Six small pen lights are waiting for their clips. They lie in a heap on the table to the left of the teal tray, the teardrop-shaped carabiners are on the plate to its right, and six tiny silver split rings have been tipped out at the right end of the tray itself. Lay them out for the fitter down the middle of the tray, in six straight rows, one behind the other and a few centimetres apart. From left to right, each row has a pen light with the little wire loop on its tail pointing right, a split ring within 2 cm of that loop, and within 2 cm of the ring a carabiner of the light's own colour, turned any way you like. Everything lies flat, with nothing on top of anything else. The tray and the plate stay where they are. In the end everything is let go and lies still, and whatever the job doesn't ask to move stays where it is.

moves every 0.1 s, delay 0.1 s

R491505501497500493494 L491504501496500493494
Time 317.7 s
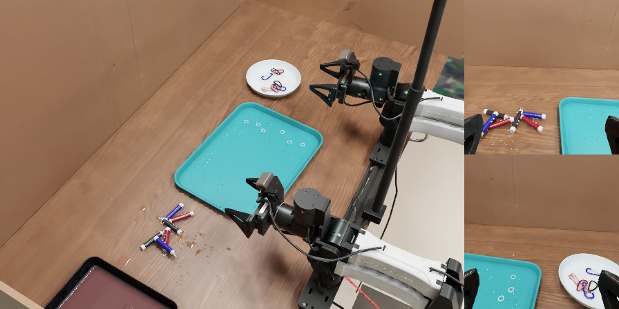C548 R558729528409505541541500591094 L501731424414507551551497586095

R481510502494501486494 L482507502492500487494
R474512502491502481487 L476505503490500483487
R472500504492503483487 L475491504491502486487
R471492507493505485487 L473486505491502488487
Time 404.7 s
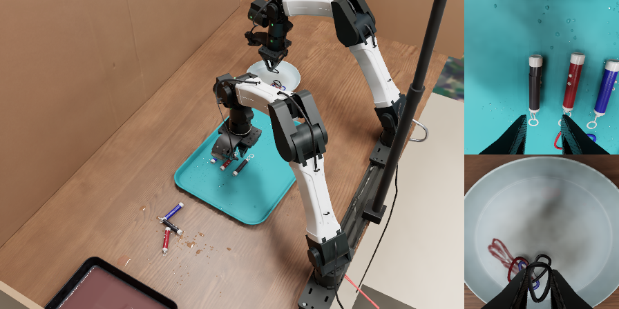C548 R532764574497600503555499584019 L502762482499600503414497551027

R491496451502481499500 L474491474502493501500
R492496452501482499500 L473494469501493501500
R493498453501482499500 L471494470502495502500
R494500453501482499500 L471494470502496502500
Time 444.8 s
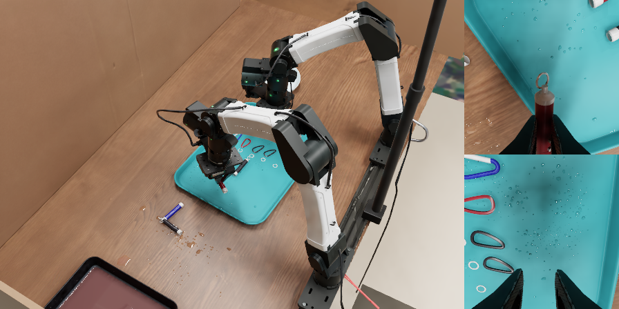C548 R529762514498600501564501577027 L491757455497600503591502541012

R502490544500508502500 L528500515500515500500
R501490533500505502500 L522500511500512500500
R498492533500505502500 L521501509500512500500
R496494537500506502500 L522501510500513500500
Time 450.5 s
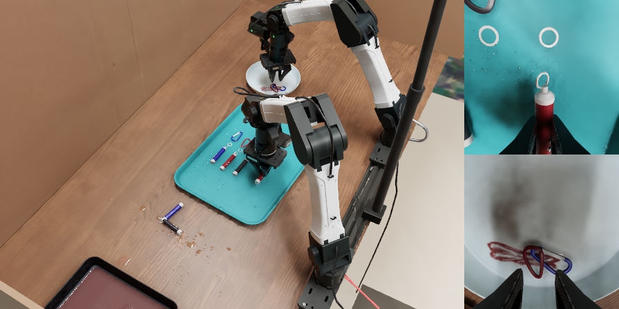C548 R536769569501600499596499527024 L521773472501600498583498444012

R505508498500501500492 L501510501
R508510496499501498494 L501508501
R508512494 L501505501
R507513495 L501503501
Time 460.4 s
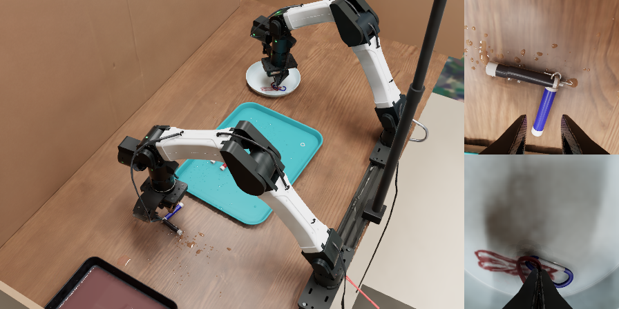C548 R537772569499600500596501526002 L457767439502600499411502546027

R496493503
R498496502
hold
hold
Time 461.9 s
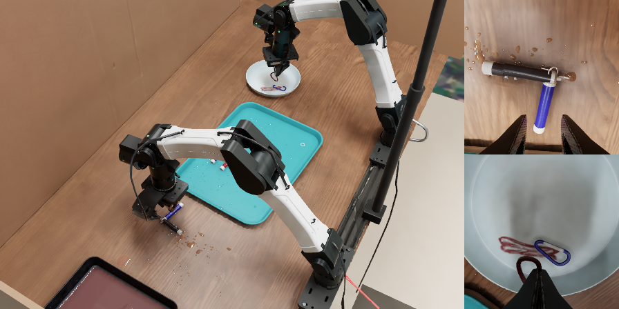C548 R535760567492600505598506520002 L457767441501600500418501557027

R504511456496508496500 L505514506499513498500
R507515454496509496500 L503514502499508498500
R506513451497509497500 L503515501499505499500
R504509449498509498500 L503515501500503499500
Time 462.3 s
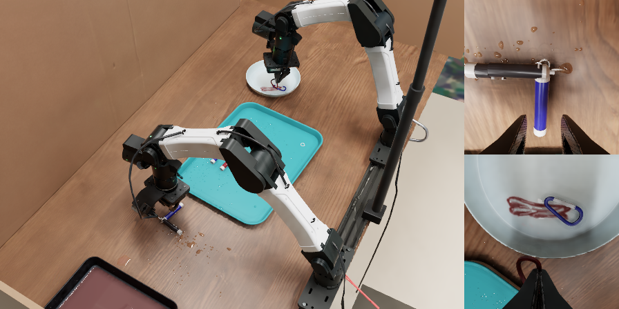C548 R535761554494600503599506514002 L458771442501600500423501564027

R504509449498510497500 L503514501499503499500
R506511450497510497500 L502513502499503499500
R507512451498511496500 L502513500499503498500
R508512451498511496500 L502513499
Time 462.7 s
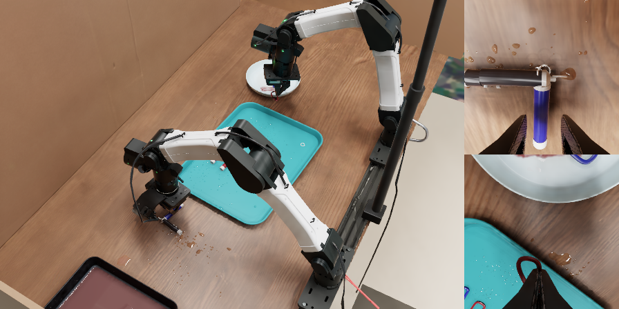C548 R535760539494600502600506507002 L458774442501600500423501564027

R507511452498511496500 L501512498
R508511452498511496500 L500509498
R509511453498511496500 L501507499
R510511453499511496500 L501505500
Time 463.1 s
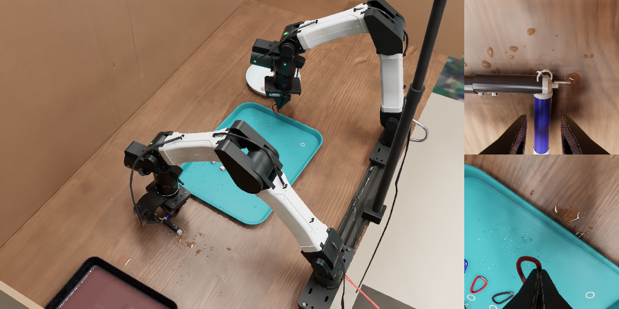C548 R534760524494600501600506499002 L458776442502600500424502565027

R509511453499512496500 L501504500
R510512453499512496500 L501504500
R510512454499512496500 L501504500
R511512454499512496500 L501504500
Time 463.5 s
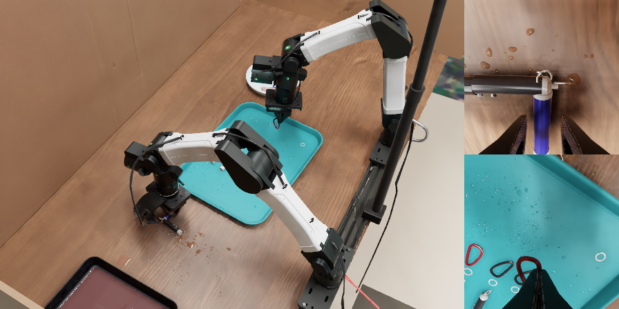C548 R534760508495600500599505491002 L459776442502600499425502566027

R511511455499513496500
R511511462499512496500
R512517469500513495500
R512523474500513494500
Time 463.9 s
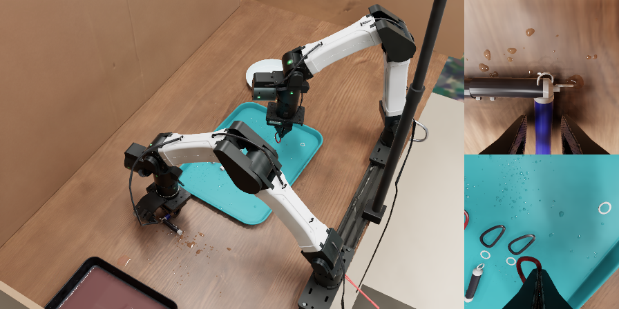C548 R534760496494600499598505481002 L459777442503600499425503566027

R512523483501510494500
R514530491501509492500
R515535497501507491500
R516539497502506490500
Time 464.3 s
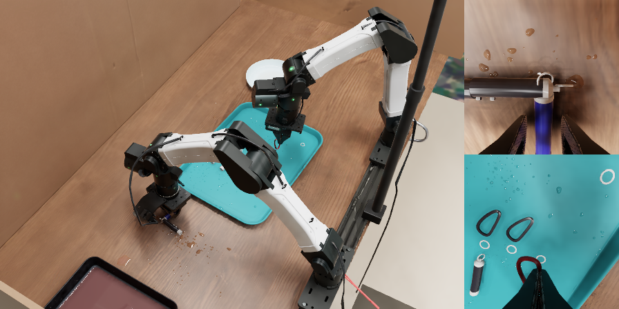C548 R533762492492600498596507471002 L459777442503600499425503566027

R518538498502504490500
R517534498502503491500
R517531498502503491500
R517530497502503491500
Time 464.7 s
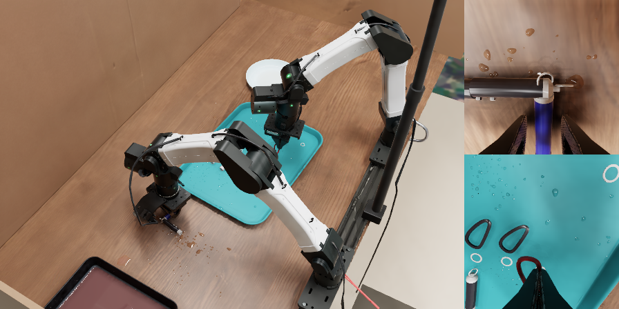C548 R534766492494600498594505467002 L459777442503600499425503566027

R517531497502503491500
R517532498502503491500
R517530498502502492500
R518526498502501492500
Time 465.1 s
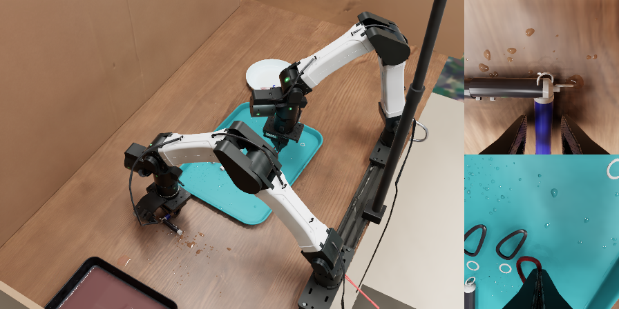C548 R533769492494600498593505463002 L459777442503600499425503566027

R518523498502501492500
R517522498502500492500
R517522498502500492500
R517522498502499492500
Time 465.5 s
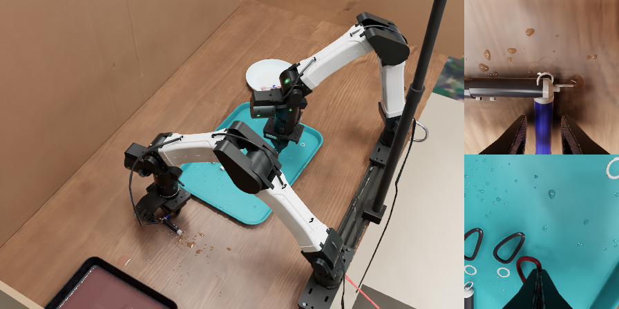C548 R534771492495600498593504463002 L459777442503600499425503566027

R514518498502499493500
R508510499501500496500
R502503501
hold
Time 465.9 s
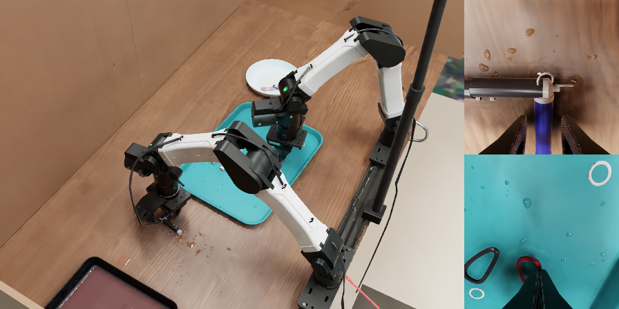C548 R538775491501600499593499463002 L459777442503600499425503566027

hold
R500501501501500500514 L500500500500500500494
R500501501501500500508 L500500500500500501494
L500500500500500500487
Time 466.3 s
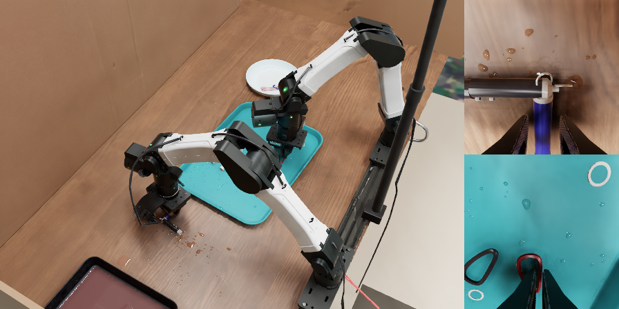C548 R538775491501600499593499463013 L458777442502600499425502566022

L501500499500500500488
L502500499500499500492
L502500499
L502500499
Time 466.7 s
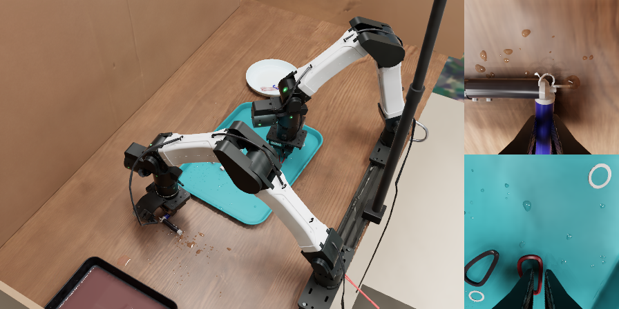C548 R538775491501600500593499463011 L458777442502600500425502567012

L502500499
R494486499499500503500 L502500499
R488472498499500506500 L502500499
R482462498499500509500 L502500499
R484459501499500510500 L502500499
R489461506499500510500 L502500499
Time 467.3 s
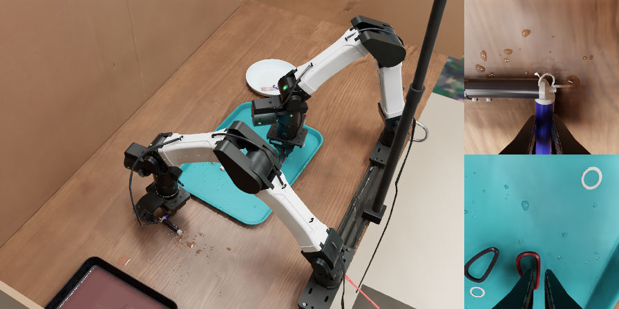C548 R537771491500600500593500463011 L458777442502600500425502567012

R504471516499501507517 L502500499
R514479525500501506517 L502500499
R516486524500500504508 L502500499
R519490526500499503500 L502500499
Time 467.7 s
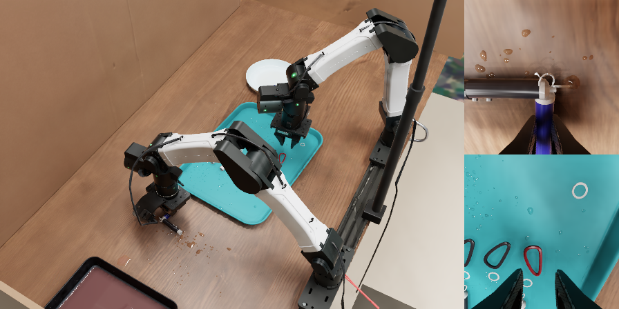C548 R541766496497600500592503461027 L458777442502600500425502567012

R523491527500499503500 L502500499
R518491524500499504500 L502500499
R510493517500498505500 L502500499
R506497514500498504500 L502500499
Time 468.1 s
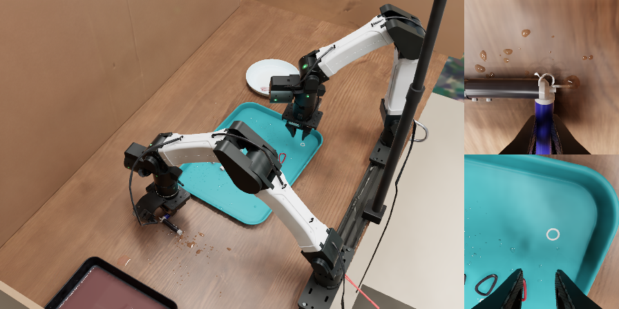C548 R548766503497600500592503460027 L458777442502600500425502567012

R506507511 L502500499
R503513507500499502500 L502500499
R502514504 L502500499
R502510504 L502500499
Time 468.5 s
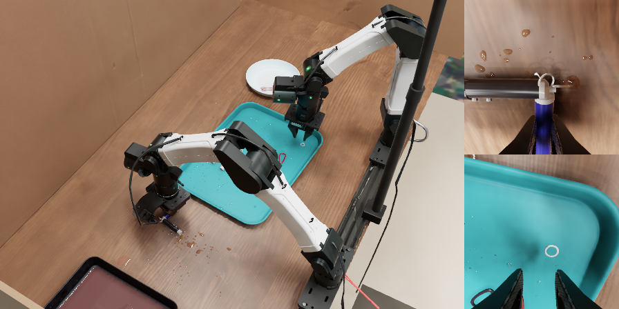C548 R550771505495600500592505460027 L458777442502600500425502567012

R505510503499500498500 L502500499
R505509502499500497500 L502500499
R506508502 L502500499
R505507502499500498500 L502500499
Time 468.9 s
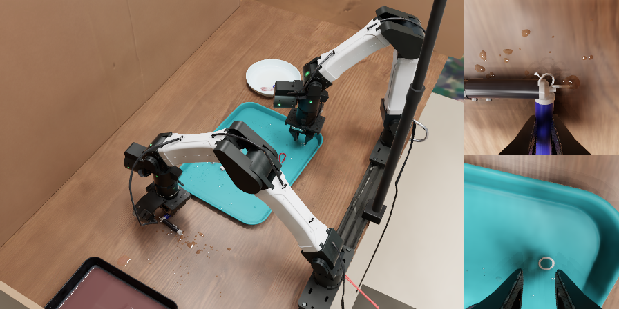C548 R552774504498600500592502460027 L458777442502600500425502567012

R505506501 L502500499
R504506501499500498500 L502500499
R504506501 L502500499
R503505501 L502500499
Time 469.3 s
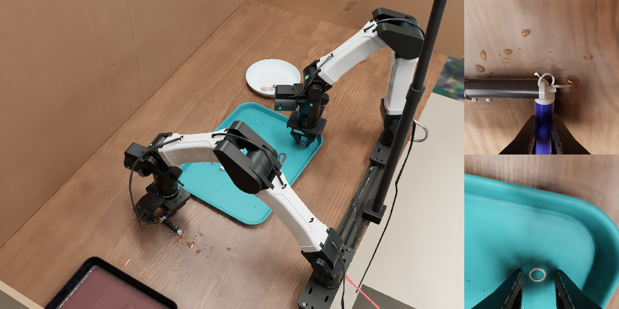C548 R553776504500600500592500460027 L458777442502600500425502567012

R503505501 L502500499
R504505501 L502500499
R504505501 L502500499
R503505501 L502500499
R504505501 L502500499
R504505501 L502500499
R504505501 L502500499
R503505501 L502500499
R504503501 L502500499
R504501501 L502500499
R503501501499500498494 L502500499
R503502501499500499494 L502500499
R502501501499500499487 L502500499
R504501500499500498488 L502500499
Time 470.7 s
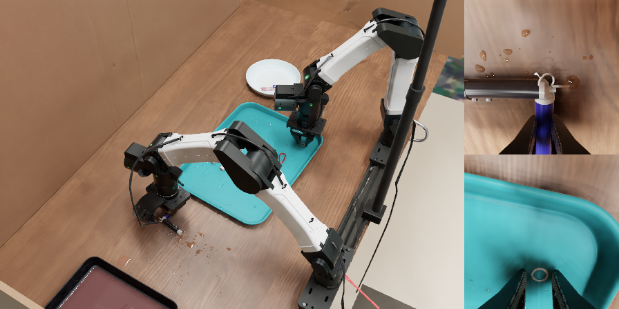C548 R552776505499600501592501460016 L458777442502600500425502567012

R504502500499500498492 L502500499
R504502500 L502500499
R504502500 L502500499
R504501500 L502500499
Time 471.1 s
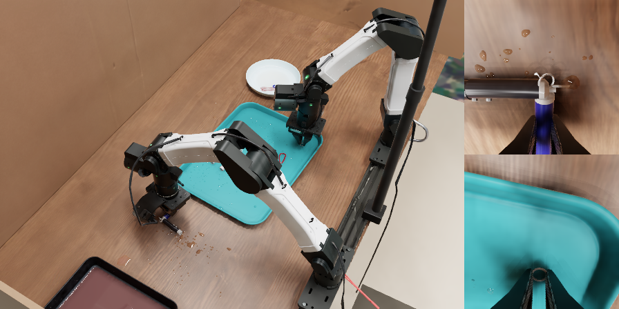C548 R552776505499600501592501460012 L458777442502600500425502567012

R504501500499500498505 L502500499
R504501500 L502500499
R504501500 L502500499
R504501500 L502500499
R503501500 L502500499
R504502500 L502500499
R504501500 L502500499
R504501500 L502500499
R494484500499500503500 L495480502502500503500
R486466501499500507500 L489460506504500507500
R478462495500497509500 L488446506504505507500
R466460489500494513500 L487433507504510508500
R464472476500490511500 L486434508505516510495
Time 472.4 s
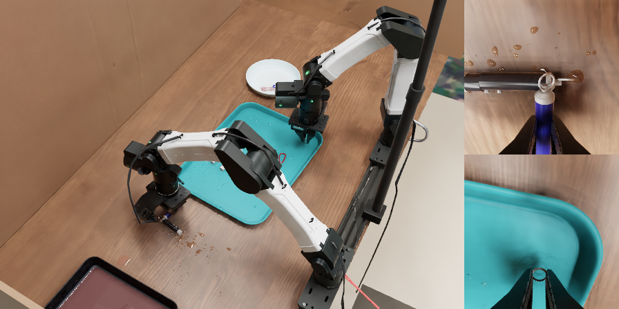C548 R553771504501600500592499460012 L459772442504600498428505569012

R466482465499487508500 L487440508505520510504
R469487465499488506500 L490451506504519509500
R472492464499490503500 L491461505504519508500
R471493461499490503500 L492466504503519508500
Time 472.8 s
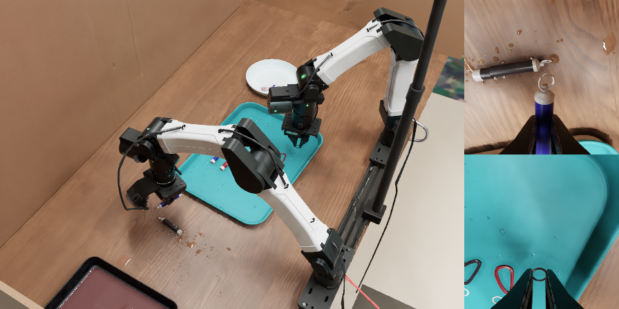C548 R547769495500600500596500472012 L457764443502600499439502579012

R468493458499490504500 L493467504503520508500
R469491458499489505500 L492467504503524508500
R470490459499488505500 L492467504503527508500
R476497470499486505500 L492467504503530508500
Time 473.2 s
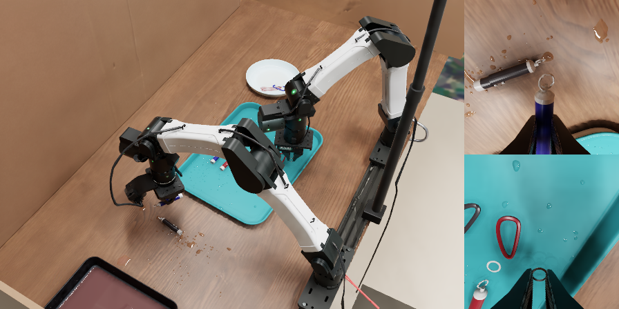C548 R540770482502600500599498487012 L457764443502600499459502591012

R482506480499485505500 L492467504503531508500
R492512491499486503500 L492467504503531508500
R500514495500486501500 L492467504503531508500
R504510497500489500500 L495467506503531508500
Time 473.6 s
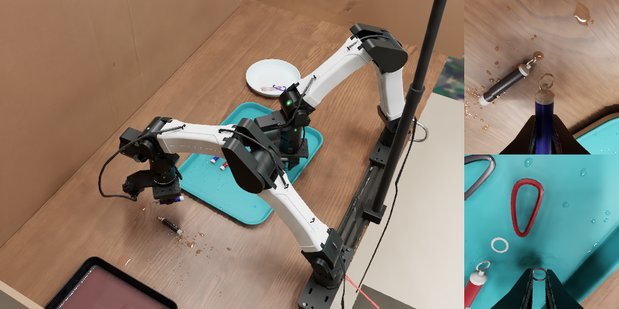C548 R539775479502600500600498499012 L458764443502600499488501599012

R500504496500493501500 L498467507503530508500
R497500495499495502500 L506467509503530508500
R497500495499496502500 L514469512503530508500
R497500495499496502514 L524473515503531507500
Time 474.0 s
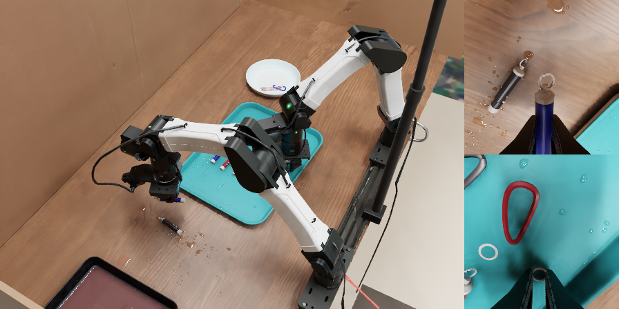C548 R540776479503600501600497502012 L460762443501600500516500599012

R497500495499497502512 L529477517503531506500
R491486493499497505506 L528478516502528506500
R485472492498498508500 L525478515503524506500
R478460490497498511500 L522478514503521506500
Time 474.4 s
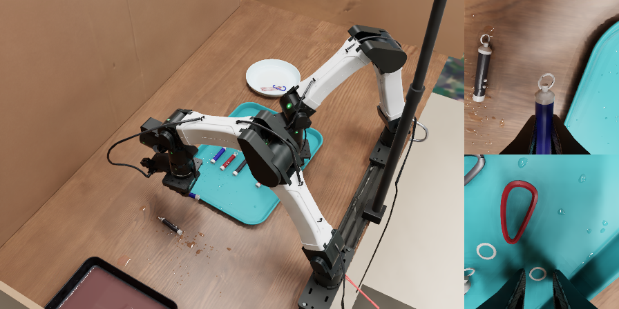C548 R541776479505600501600495503023 L471761448501600500544500590012

R477447493497494512500 L526479514503523505500
R476439497497490513500 L531479517503525506500
R479449513497486512515 L532480518503526506500
R481463526498483512515 L530480517504525505500
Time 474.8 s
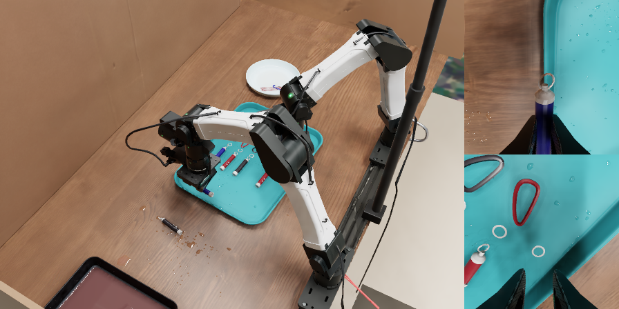C548 R539765479502600500599498510031 L482761452501600500564500576012

R484473531499485510507 L522481513504520505500
R488478533500484508500 L520482512504518505500
R493482536501483507500 L520482513504518505500
R494484541501483507500 L522482514504518505500
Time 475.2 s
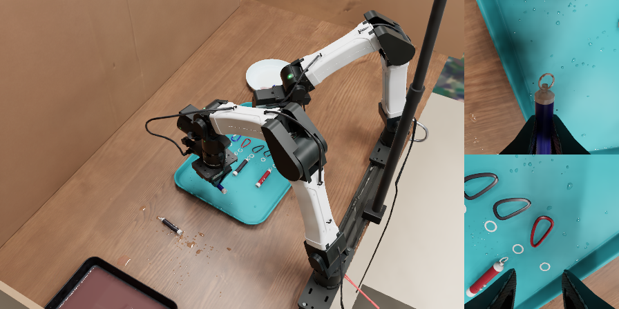C548 R537762491499600499598501521037 L490760455501600500579499562012

R495485530501486506500 L514481511504514505500
R494485529501485506500 L514482510504513505500
R494485533502484506500 L517483511504514505500
R495485542502484506500 L522483512504517504500
